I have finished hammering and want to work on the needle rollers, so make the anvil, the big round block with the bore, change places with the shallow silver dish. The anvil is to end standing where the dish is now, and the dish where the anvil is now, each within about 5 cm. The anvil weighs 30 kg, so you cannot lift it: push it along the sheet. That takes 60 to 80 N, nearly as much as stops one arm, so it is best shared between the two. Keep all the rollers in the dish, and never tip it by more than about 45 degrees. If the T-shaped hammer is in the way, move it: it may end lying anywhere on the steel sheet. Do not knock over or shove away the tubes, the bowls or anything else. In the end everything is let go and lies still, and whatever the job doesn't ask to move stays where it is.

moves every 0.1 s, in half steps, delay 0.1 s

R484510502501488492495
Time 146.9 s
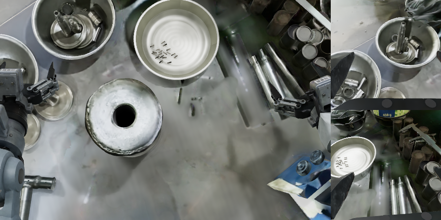C581 R566732311469556576592498539102e608667167 L426732316501556583600500499102e425691163

R468520502502476486495
R447534504502462480488
R437544507503454474491
R431548508505450472486
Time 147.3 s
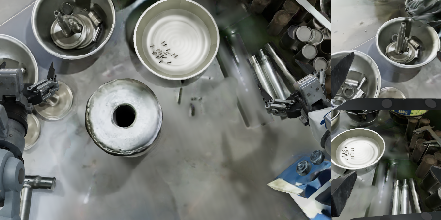C581 R558737311460559570581487557094e612666174 L426732316501556583600500499102e425691163

R431548508505450472490
R433548507503452470486
R433546509503452470490
R431544508503450472486
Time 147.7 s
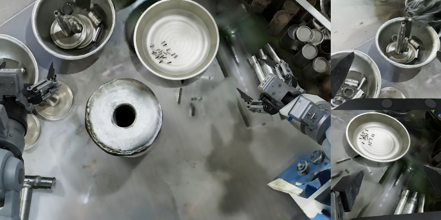C581 R544746312451567556552470580078e616666191 L426732316501556583600500499102e425691163

R434546511503450472490
R440550513505452472485
R442554516505452472490
R448560514503452472486
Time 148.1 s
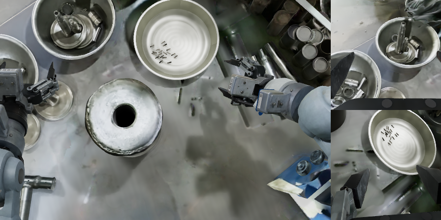C581 R532757313448576540513461591062e612668209 L426732316501556583600500499102e425691163

R456560519503452472490
R470552517502462478489
R480542514502472484494
R493526507501486490500
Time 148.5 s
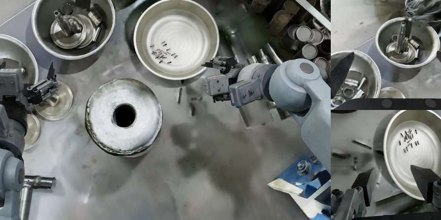C581 R524767316452584526478459589048e604671223 L426732316501556583600500499102e425691163

R498508504
hold
hold
R491518505
R483534508
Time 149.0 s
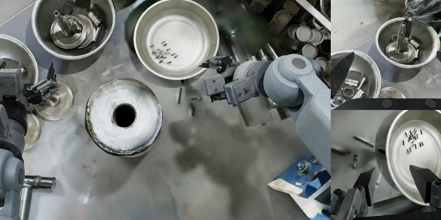C581 R523769316453585525473460588047e602672226 L426732316501556583600500499102e425691163

R469552511500500500493
R466562514500500500493
R468560515498500500492
R476554515498500500495
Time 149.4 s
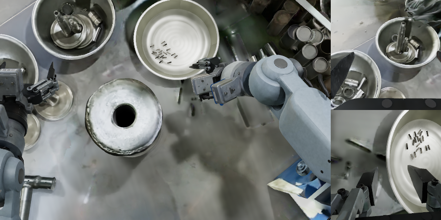C581 R517780319453585525473459587041e593676229 L426732316501556583600500499102e425691163

R484540514
R489532509
R496518504500500498463
R498506502500500500464
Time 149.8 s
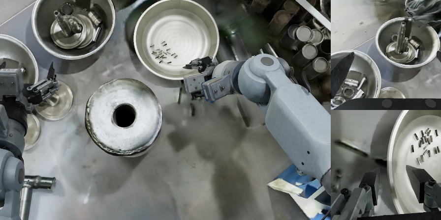C581 R513787321453585525473460588032e586679233 L426732316501556583600500499102e425691163

R500500502500500500475
R498500502500500500494
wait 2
R500484498
R500466498
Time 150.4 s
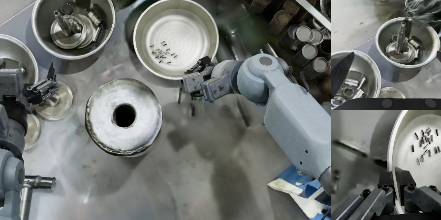C581 R513787321453585525473460588006e586678233 L426732316501556583600500499102e425691163

R502450496
R503442494
R498458500
R494480503
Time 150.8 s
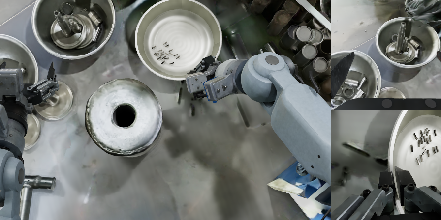C581 R515780320454586524473461588005e591677231 L426732316501556583600500499102e425691163

R496492504
R498494504
R495494506
R495494506
R498494504
R498496504
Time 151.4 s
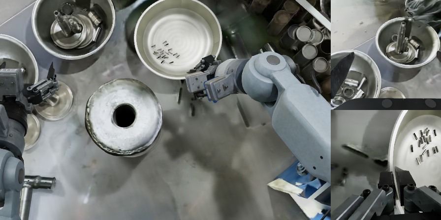C581 R514779320454585524473460588005e592677231 L426732316501556583600500499102e425691163

hold
hold
hold
R514498481500504500496
R526496463500510500496
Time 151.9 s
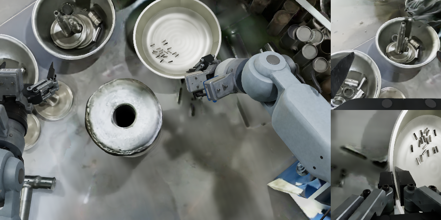C581 R514778320453585525474460588005e593676229 L426732316501556583600500499102e425691163

R547498425500516500496
R556494398500520500496
R556496373498524500496
R547496366498526502496
